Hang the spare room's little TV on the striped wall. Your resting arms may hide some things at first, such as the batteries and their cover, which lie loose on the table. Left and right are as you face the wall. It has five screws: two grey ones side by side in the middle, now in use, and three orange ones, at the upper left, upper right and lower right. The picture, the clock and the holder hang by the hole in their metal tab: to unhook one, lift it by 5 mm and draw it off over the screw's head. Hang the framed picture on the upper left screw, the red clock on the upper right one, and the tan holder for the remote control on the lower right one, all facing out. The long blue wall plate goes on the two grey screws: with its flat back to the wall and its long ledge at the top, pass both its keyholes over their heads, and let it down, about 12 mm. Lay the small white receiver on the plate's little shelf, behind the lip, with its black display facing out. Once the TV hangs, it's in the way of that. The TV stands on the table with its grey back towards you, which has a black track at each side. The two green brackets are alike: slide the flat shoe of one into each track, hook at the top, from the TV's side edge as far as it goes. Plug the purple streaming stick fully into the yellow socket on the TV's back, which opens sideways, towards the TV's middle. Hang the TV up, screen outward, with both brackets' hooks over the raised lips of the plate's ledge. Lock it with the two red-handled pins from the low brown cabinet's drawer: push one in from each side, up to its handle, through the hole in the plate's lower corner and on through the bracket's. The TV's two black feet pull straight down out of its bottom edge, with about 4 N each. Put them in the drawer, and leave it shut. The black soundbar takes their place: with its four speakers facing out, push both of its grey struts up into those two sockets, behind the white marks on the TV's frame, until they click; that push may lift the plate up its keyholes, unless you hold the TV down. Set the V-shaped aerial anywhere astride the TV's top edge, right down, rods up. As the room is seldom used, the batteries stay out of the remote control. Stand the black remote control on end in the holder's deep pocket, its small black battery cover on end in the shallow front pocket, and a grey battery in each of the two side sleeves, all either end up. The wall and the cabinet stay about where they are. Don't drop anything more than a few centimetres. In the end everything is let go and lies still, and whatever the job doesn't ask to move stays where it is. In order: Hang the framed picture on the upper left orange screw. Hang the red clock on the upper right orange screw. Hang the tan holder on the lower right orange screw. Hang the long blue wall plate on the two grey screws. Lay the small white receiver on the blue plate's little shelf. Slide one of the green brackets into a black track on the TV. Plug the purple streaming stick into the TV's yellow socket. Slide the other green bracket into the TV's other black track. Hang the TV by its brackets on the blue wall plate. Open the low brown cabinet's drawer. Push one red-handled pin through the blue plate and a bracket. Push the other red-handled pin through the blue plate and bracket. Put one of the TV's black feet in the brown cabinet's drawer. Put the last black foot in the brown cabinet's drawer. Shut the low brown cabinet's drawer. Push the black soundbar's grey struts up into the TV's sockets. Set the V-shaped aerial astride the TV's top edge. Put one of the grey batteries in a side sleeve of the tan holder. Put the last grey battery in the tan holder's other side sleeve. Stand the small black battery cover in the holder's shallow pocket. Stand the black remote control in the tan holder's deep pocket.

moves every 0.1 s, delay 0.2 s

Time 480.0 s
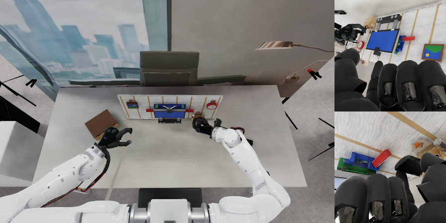C563 R547775377505550586600501494031e606729265 L451739337585552505503485599032e375673247

R498499502
Re503496503
Re503496503
hold
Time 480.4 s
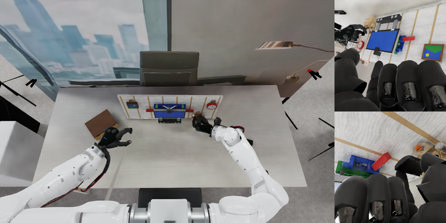C563 R546775378504550586600502494031e605729266 L451739337585552505503485599032e375673247

hold
hold
hold
hold
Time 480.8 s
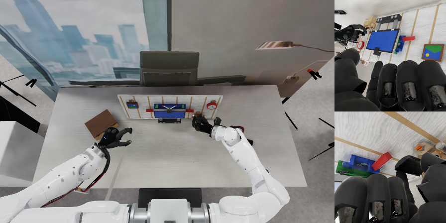C563 R546775378504550587600502494031e606728267 L451739337585552505503485599033e375673247

R501502500501499500490
R501503500
R502505500501499500490
R500505500501498500490
R500505500
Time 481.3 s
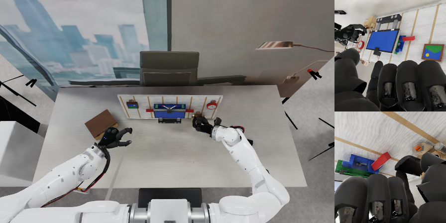C563 R547776379503548588600502495031e606728267 L451739337585552505503485599033e375673247

R499502500
R499503500e503496503
R499505500e502496504
R502506500
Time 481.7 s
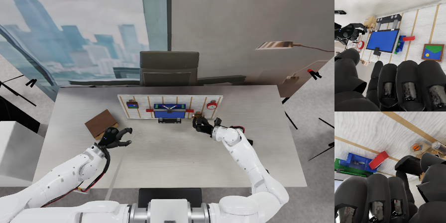C563 R547777378502548588600502496031e605729267 L451739337585552505503485599033e375673247

R501505501
R500504501
hold
hold
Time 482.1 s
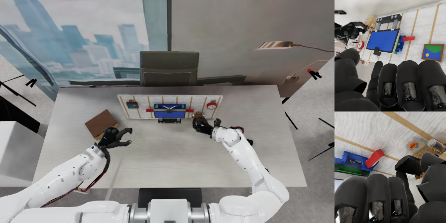C563 R547779379502548588600502497031e605728268 L451739337585552505503485599033e375673247

hold
R500503500
R500506500501499501490
R500506500
R500507500
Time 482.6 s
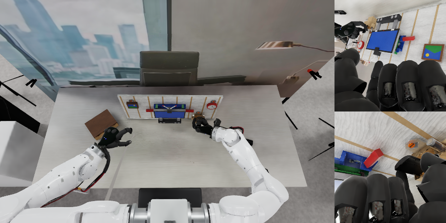C563 R547780379502548588600502497031e605728268 L451739337585552505503485599033e375673247

R499506500
R499506499
R499506500
R500507500e501497505
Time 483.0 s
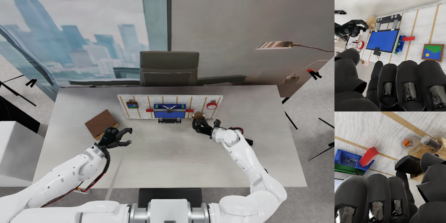C563 R547783379501547588600503497031e604729269 L451739337585552505503485599033e375673247

R499505500e502496505
R501502500
R501502500
R501502500
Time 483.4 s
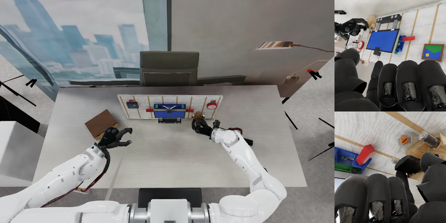C563 R547784379501547588600503498031e604729270 L451739337585552505503485599033e375673247

R500500500
hold
hold
hold
R500500500500500500514
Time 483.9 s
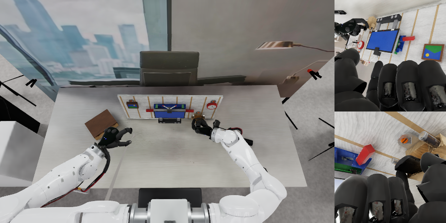C563 R547784379501547588600503498031e604729270 L451739337585552505503485599033e375673247

R500500500500500500512
R500500500500500500509
R501502499
R502503499
R502503499
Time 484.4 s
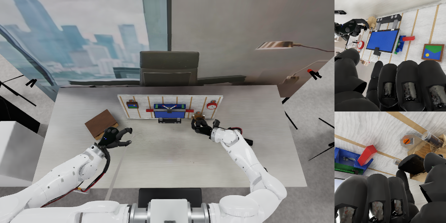C563 R546783379500547588600503498036e604728270 L451739337585552505503485599033e375673247

R502503499
R502503499
R502498494
R502493489
R501486484
R500482482
R501489488
R501497496
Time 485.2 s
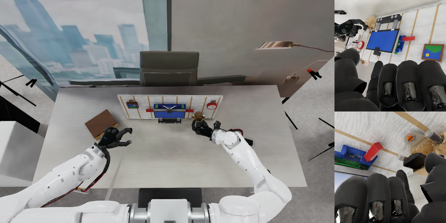C563 R546779374501548588600503497037e608726267 L451739337585552505503485599033e375673247

hold
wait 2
R505494491499503503509
R510489482497505505509
R516489474494507506505
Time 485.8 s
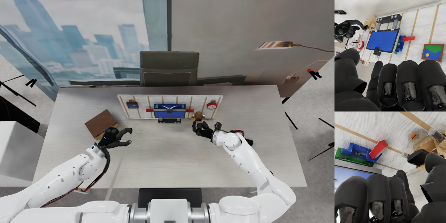C563 R547777372502548588600505495042e611723263 L451739337585552505503485599033e375673247

R520488471493509508500
R515493478495506505500
R517496478495507505500
R521492475493511509500
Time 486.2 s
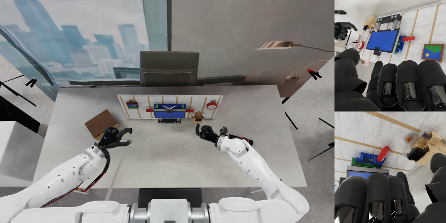C563 R553772363506555583598514484046e617716255 L451739337585552505503485599033e375673247

R525495474492511509500
R525498476491511509500
R525501480491512510500
R524502482492511509500
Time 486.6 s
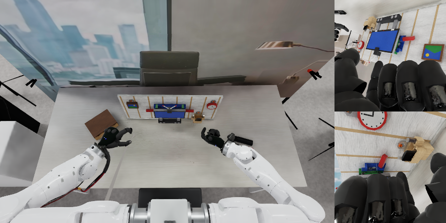C563 R563769354510565575590526465046e623705249 L451739337585552505503485599033e375673247

R524504484492511509500
R524505486491511509500
R524506489491511509500
R524506491492512510500
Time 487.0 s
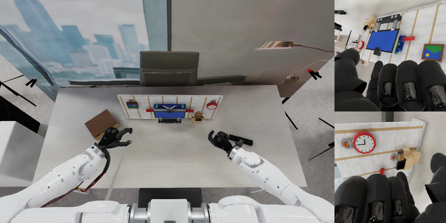C563 R573770349512576564577534446046e626695248 L451739337585552505503485599033e375673247

R524507491492512510500
R524508491492511509500
R525508491492511509500
R525508492492511510500
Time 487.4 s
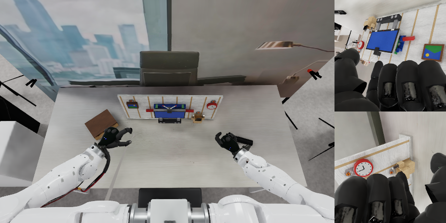C563 R582772346509584553560538429046e627687249 L451739337585552505503485599033e375673247

R525508492492511510500
R525508492492512509500
R525508492491512509500
R525507492492512510500
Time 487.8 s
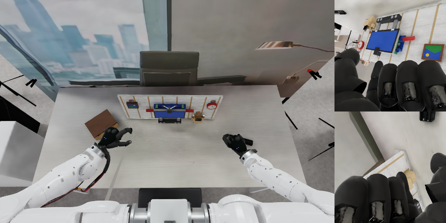C563 R592775343503591541539536415046e627682250 L451739337585552505503485599033e375673247

R525508494492511509500
R525510495492511509500
R525509499492512510500
R525511500492512510500
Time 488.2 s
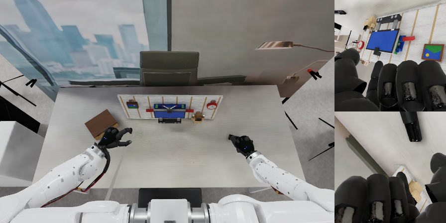C563 R601778340496595530520530407046e627680251 L451739337585552505503485599033e375673247

R525513504493512510500
R525516506493512510500
R525517511493513511500
R525519513493513511500
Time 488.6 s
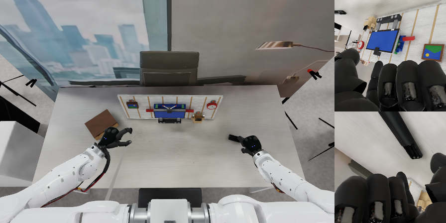C563 R612785341484597518497518402046e627684250 L451739337585552505503485599033e375673247

R515511510497508506500
R511510511498506505500
R511512512497506506500
R512512514498507505500
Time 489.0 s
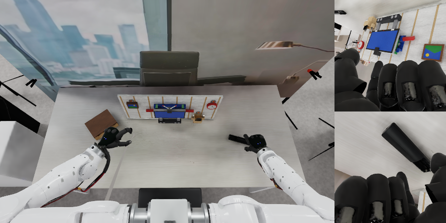C563 R619790344476596513484509402046e626693248 L451739337585552505503485599033e375673247

R509509512498506504500e493526497
R506507510499504503500e494521498
R505506507499504503500
R504506505499503502500
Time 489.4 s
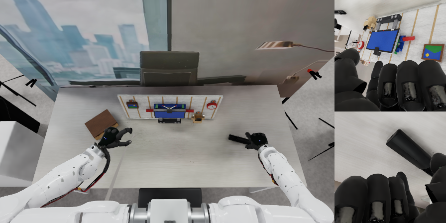C563 R623795348471595511476504403046e624702247 L451739337585552505503485599033e375673247

R504505506500502502500
R503506505499502502500
R504505505
R503504505499502501500
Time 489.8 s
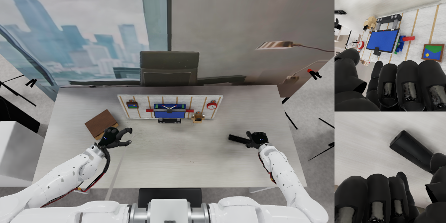C563 R625798350468594510472501404046e622707248 L451739337585552505503485599033e375673247

R502503502
hold
hold
hold
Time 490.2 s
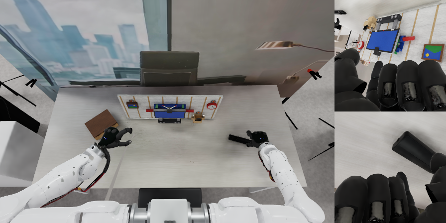C563 R625799351468594510471500404046e621709249 L451739337585552505503485599033e375673247

R500504500
R500506500
R500505500
R500505501
R500506501501499501500
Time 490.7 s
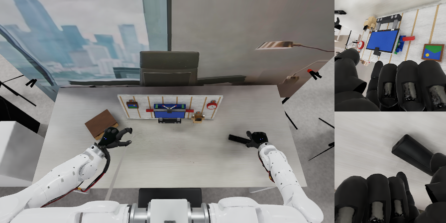C563 R625800351468594510471500404046e621711249 L451739337585552505503485599033e375673247

R499506500
R500506500
R500506501
R500505501
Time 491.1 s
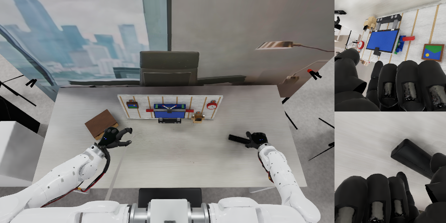C563 R625802351467594510471500404046e620713249 L451739337585552505503485599033e375673247

R500505501
R499506500
R499505500
R499504500
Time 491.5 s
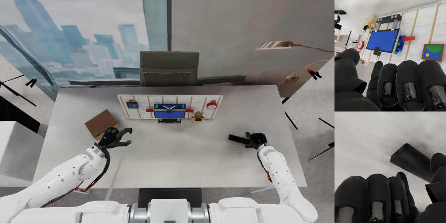C563 R626805351467594510471500404046e619714250 L451739337585552505503485599033e375673247

R500503501
R500503501
R500503501
R500500500
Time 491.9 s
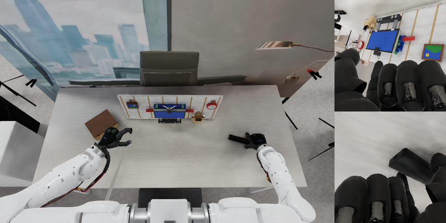C563 R625806351467594510471500404046e618716250 L451739337585552505503485599033e375673247

R500500500
hold
hold
R500500500500500500460
R500500500500500500460
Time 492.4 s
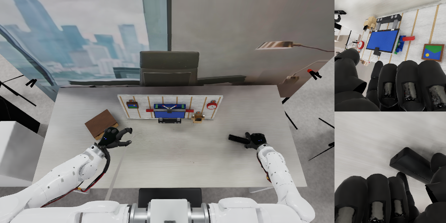C563 R626806351467594510471501404046e618716251 L451739337585552505503485599033e375673247

R500501499500500500471
R500501499500500500471
R500501499500500500471
hold
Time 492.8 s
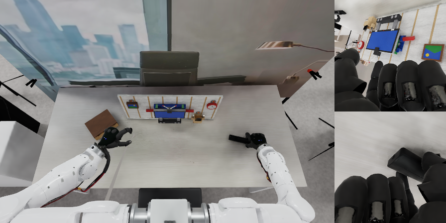C563 R626806351467594511471501404032e617717250 L451739337585552505503485599033e375673247

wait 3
Re494512493
Re486523487
Re481529486
Re478530488
R500502497e474532489
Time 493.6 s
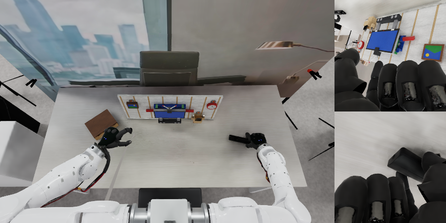C563 R626806352467594511472501404032e614722248 L451739337585552505503485599033e375673247

R500507492e470534491
R503506492e467534493
R505506491e464534497
R506505492e460534502
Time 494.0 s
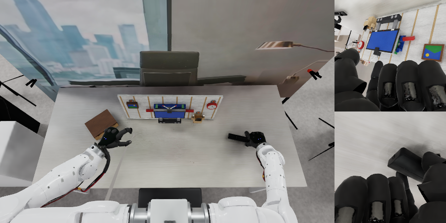C563 R624805353466593512473502404032e606732246 L451739337585552505503485599033e375673247

R505504493e464529505
R504505493
R504506492
R504505492497500498490
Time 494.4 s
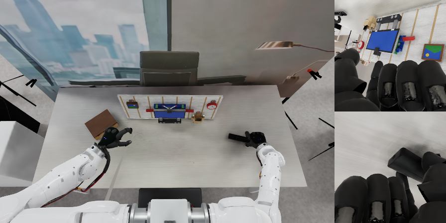C563 R624805353465593513471502404032e598739246 L451739337585552505503485599033e375673247

R503503495
R502502497
R502502498
R502501498
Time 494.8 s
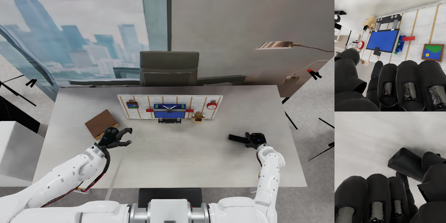C563 R625806352466594511471501404032e596741246 L451739337585552505503485599033e375673247

R502501498
R501501499
hold
hold
